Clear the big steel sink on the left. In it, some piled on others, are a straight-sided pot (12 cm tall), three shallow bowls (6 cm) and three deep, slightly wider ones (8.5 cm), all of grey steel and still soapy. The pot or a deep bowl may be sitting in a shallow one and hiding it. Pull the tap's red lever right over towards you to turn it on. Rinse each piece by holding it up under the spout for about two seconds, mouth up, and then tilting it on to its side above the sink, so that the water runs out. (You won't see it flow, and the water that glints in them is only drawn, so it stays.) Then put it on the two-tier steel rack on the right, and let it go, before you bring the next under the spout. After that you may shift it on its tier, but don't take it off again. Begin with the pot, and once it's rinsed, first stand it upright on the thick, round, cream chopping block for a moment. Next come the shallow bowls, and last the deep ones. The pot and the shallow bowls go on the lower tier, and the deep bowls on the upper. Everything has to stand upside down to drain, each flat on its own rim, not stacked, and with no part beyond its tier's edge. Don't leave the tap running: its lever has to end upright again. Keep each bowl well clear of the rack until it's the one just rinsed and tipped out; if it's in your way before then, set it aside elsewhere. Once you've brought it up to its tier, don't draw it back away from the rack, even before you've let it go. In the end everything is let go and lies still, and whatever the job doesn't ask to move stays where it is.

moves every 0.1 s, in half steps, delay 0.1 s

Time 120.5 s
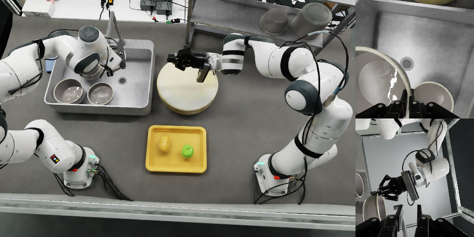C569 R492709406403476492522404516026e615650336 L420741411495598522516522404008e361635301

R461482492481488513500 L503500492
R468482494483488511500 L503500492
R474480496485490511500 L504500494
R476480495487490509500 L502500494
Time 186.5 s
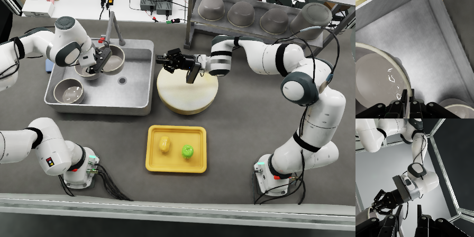C569 R481706403407466487529409531026e616658347 L406741410503600508454509412008e346639303

R502488506500502508500
R502486506500502508500
R502486506500502508500
R502488506500502508500
R502488506500502508500
R502488504500502508500
R502488504500502508500
R502488504500502508534 L523506481506504508493
R502488504500502508534 L542512459513508517493
R502488504500502508533 L559518442517510523493
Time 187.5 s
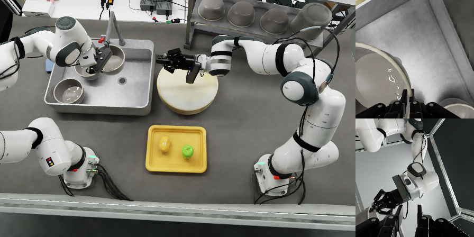C569 R481706403407466487529409531033e616659347 L406741409501600509453509412008e347639303

R502490506500502508521 L570520428524512531493
R502492504500502506508 L569520424528512534493
R500496502 L556512434530512538493
L543504445533512540493
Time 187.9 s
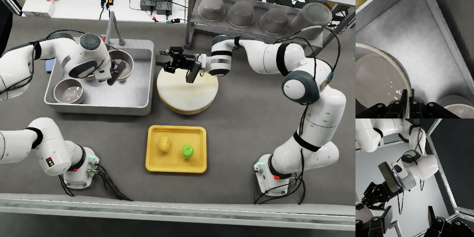C569 R481705404408464488531411532060e617659348 L418742401486597522445511417008e350638301

L524496462531510544493
L513490477531508546493
L509484489529508546493
L508482496529506548493
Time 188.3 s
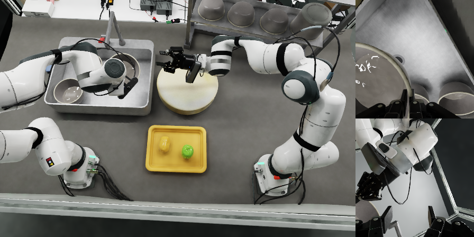C569 R481705404408463488531411532060e617659348 L424740394470587540437513423008e355636299

L510474501531506548493
L510468505531506548493
L512466507531508548493
L511462509531506550493
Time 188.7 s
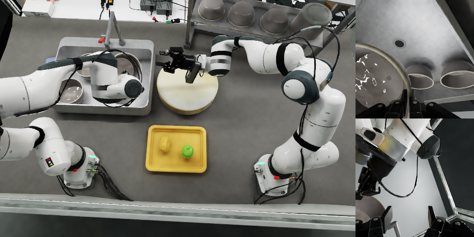C569 R481705404408463487532410531060e617660348 L425735393455570555431511429008e363635300

L509460509531506550493
L507458512531506550493
L507456512531506550493
L507454512531506548493
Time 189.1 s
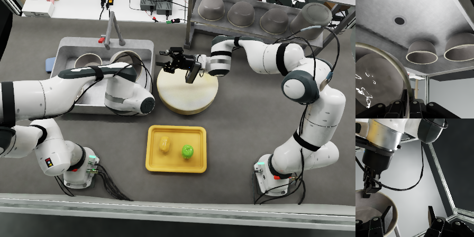C569 R481705404408463487532410531060e617660349 L427728394444548567425506434008e372634302

L507454512531506548493
L507454512531508548493
L505454510533508550493
L504454508533508550493
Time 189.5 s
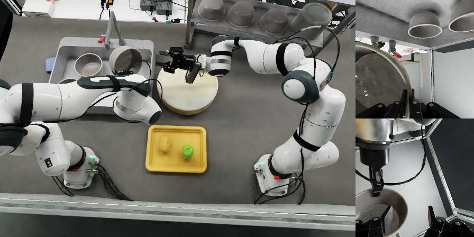C569 R481705404408463487532410531060e617660349 L429719396440523576421499438008e380635304

L504456508533506550493
L504456506531506550493
R472488504 L502474504522504537493
R444478505 L498490500511502523493
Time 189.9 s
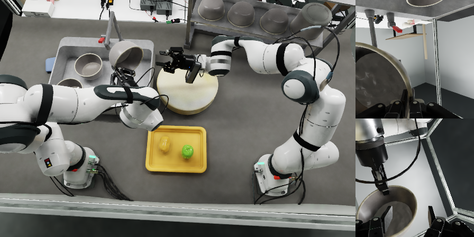C569 R481704404408462487532411531060e617660349 L430711398441496581420491441008e387636307

R440478506 L494500498505500514493
R420480507 L490500499502498508493
R410480510 L490498497502498506493
R427486511 L490500497502498506493
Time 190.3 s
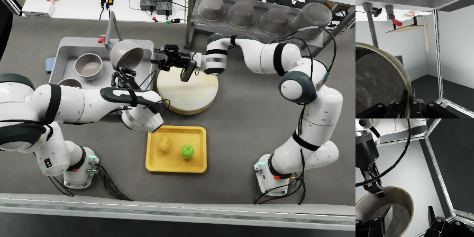C569 R474700404409461487534411530060e614661349 L431711398443491581419489442008e390636308

R425484513 L490500497502498506493
R429486516 L490500497502498506493
R441488518496500496500 L490500497502498508493
R443490518496500496500 L490500497502498508493
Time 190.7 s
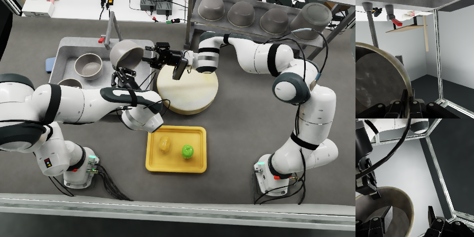C569 R464697405409461487534410529060e609665350 L431710398442490581420489442008e390636308

R449492515494500496500 L490502499500498506493
R451494515494498496500 L492504498500498506493
R459494511494498494500 L492504498500498506493
R463496510496498494500 L492504498500498506493
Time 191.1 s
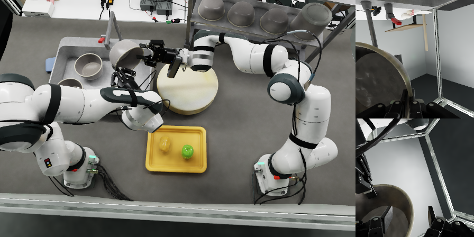C569 R459695406409460487535411529060e606668351 L431710398442490581420489441008e390636308

R466498508496498494500 L492504498500498506493
R468498506496498494500 L492504498500498506493
R468500506496498494500 L492504500
R466500506496498494500 L494506500
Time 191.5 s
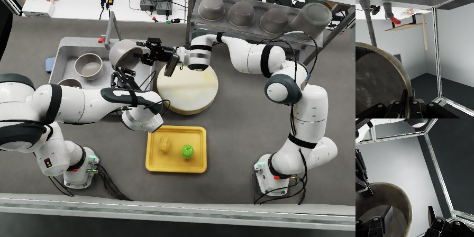C569 R456694408409460488535411529060e604670352 L431710397442489581420489441009e391636308

R468500504498498494500 L494504500
R474502502498498492500 L494502502
R480504501498498492500 L494500502
R484506499498496492500 L494500502
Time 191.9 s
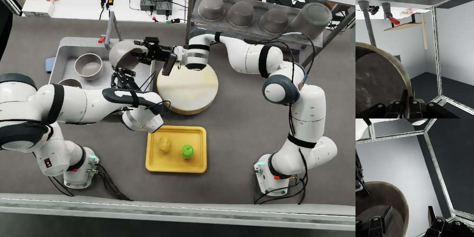C569 R453693408409460488536411529060e603671352 L430711397442488580420488441009e392637309

R486506499498496492500 L494500502
R486506499498496492500 L494500502
R486508497498496492500 L494500502
R486508497498496492500 L496498502
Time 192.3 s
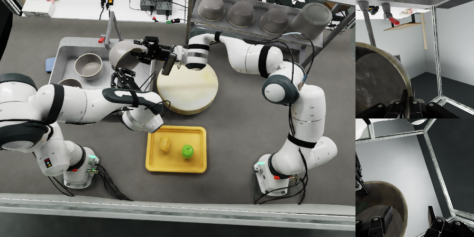C569 R453693409409460489536411529060e603671352 L430711397442488580421487441009e392637309

R486508495498496492500
R486508495498496492500
R486508495498496492500
R488508495498496492500
R488508495498496492500
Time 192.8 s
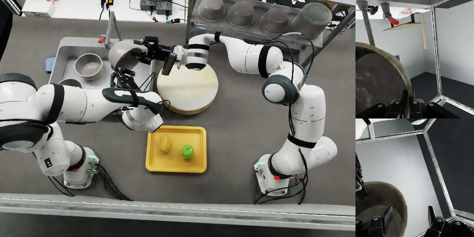C569 R453693409409460489536411530060e602671352 L430711398442488580421487440009e392637309

R488506495500496494500
R490506497500498494500
R492506497500498494500
R492506497500498494500
R492506497500498494500
R492506497500496494500
R492506497500496494500
R492506497
R492506497
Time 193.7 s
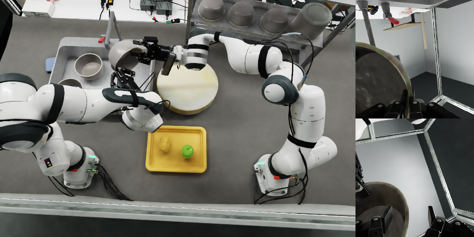C569 R452693409409460489535411531060e602671352 L430711398442488580421487440009e392637309

R492506497
R494506494
R496504494
R498504496
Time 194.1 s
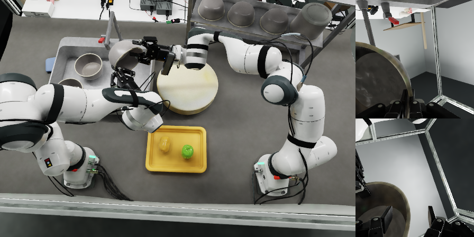C569 R451693409408462488533411531060e602671352 L430710398442488580421487440009e392636309

hold
hold
hold
hold
hold
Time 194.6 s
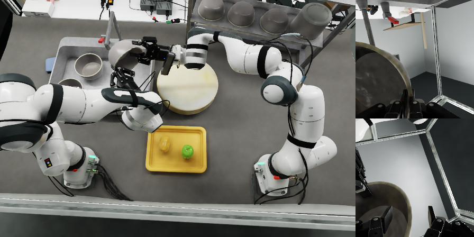C569 R451694408408462488532411531060e601671352 L430710398442488580421487440009e391636308

hold
hold
hold
R500498500500500500460
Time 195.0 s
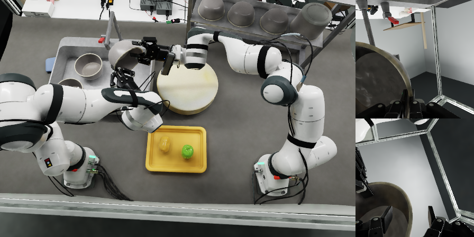C569 R451694408408463487532410531060e601671352 L430710398442488580421487440009e391636308

R500498500500500500460
R500500500500500500460
R500500500500500500460
R500500500500500500473
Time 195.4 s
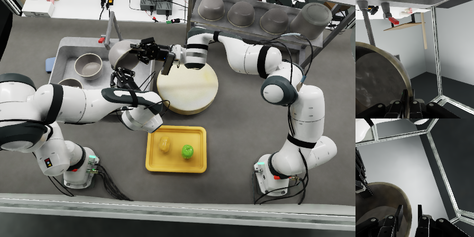C569 R451694408408463487532410531023e601671352 L430710398442488580421487441009e391636308

R502498500500502502481
R502494502500502502489 L498504498
R502492502500502502489 L498504498
R502492502500502502489 L498504498
R502492502 L498504498
R502492502 L498504498
R502492502 L498504498
R502492502 L498504498
R502492502 L498504498
R502492502 L498504498
R502492502 L498504498
R502492502 L498504498
R502492502 L498504498
R502492502 L498504498
R502492502 L498504498
R502492502 L498504498
R502494502 L498504498
R502494502 L498504498
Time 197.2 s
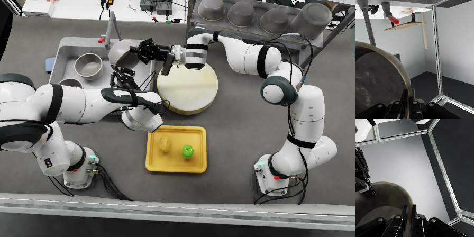C569 R451695408408464487531410530011e601672352 L430710398442488581420487441009e391636308

R502494502 L498504498
R502494502 L500504498
R502494502 L500504498
R504494502 L498504498500500500538
R504494502 L498504498500500500538
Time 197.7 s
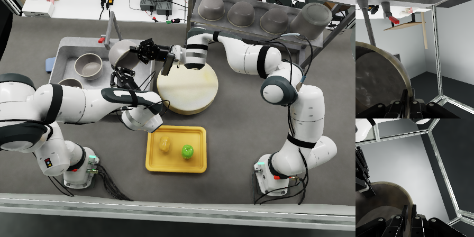C569 R451695408408463487531410530011e601671352 L430710398442488581420487441009e391636308

R504494500 L500504498500500500538
R502500494500498500491 L502502498500500498527
R501510490502496498491 L504498500500500498515
R499516488502496498491 L506496500
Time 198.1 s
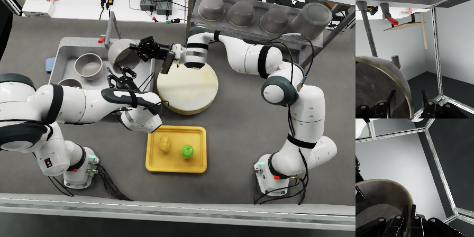C569 R451692410408462490534411531009e601671351 L429711398442488581420486441046e391636308

R499518488 L506496500
R499518488 L506496500
R499518488 L506494500
R499518488 L506494500
R499518488 L506494500
R499518488 L506494500
R499516490 L506494500
R500512492 L506494500
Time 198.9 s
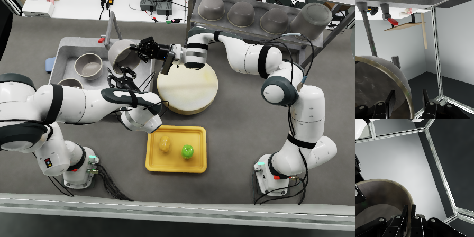C569 R451693409408462489533411531009e601671351 L429711398442488581420486441047e391636308

R502508494 L506494500
R502506496 L523498477
R502504496 L541502451
R502504496 L541502451
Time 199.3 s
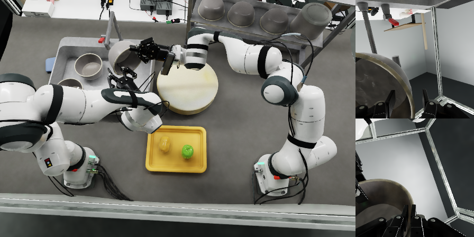C569 R451693409408462489533411531009e601671351 L430711396442489581420487441047e391636308

R502504496 L541502449
R502504496 L535504454
R502504526 L521512457502494504500
R502504558 L513516457502494502500
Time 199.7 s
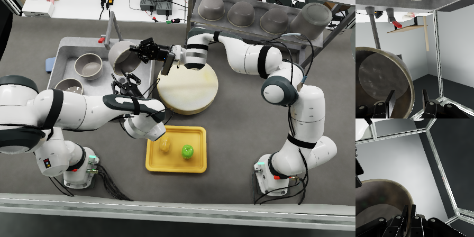C569 R451694408408463489533411531009e601671352 L435711389443491582419488443047e392636306

R508498572504502500491 L489536481497488488500
R515492575506506502491 L466550504493484476500
R509492554504504500491 L469542516493486478500
R524482539514512499491 L458548531488484473500
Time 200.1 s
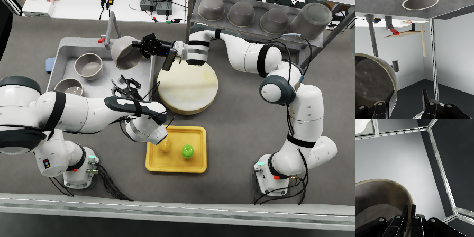C569 R454694416408463489533409527009e602673353 L434716384440496580421492440047e393637306

R540474532524520497491 L446552535486482467500
R538476524522520497491 L454540529488484471500
R554470523526524494491 L444542532488484469500
R564468524530530492491 L438548530486484465500
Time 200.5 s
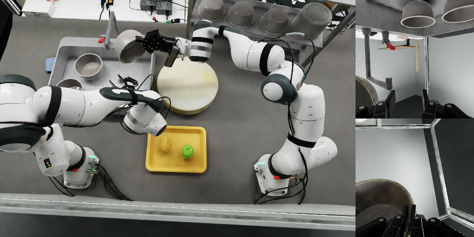C569 R458692421407464491535407515009e604672353 L428724389434511575425499434047e390636307

R555472519524528493491 L445542523488488471500
R563472520524532493491 L435546526486486469500
R567472522528536492491 L431552526486484465500
R557480518522530493491 L441544520488486473500
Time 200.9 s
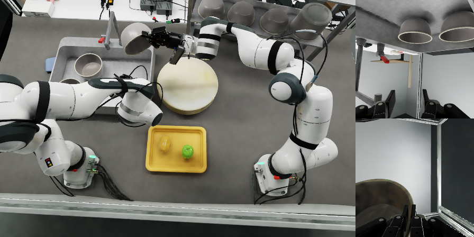C569 R465688424406465497535406496009e609666351 L422731393432527569430507429047e385635307

R563478520523532491491 L435548524486486469500
R572474526528536492491 L431554524486484465500
R559476522522530493491 L443544520488488473500
R568474524526532492491 L435546522486484469500
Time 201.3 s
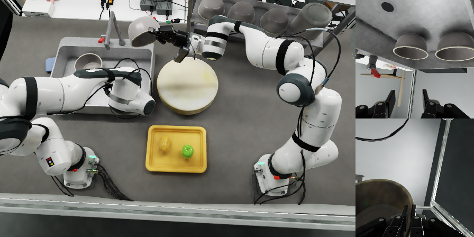C569 R473685427406466504532408478009e613659346 L415738397434543561437513423047e378634306

R574470525530536492491 L431550524484484465500
R561474522524530495491 L443540518488488473500
R568470524526532492491 L433542522486486469500
R576466525528536494491 L429544522484484467500
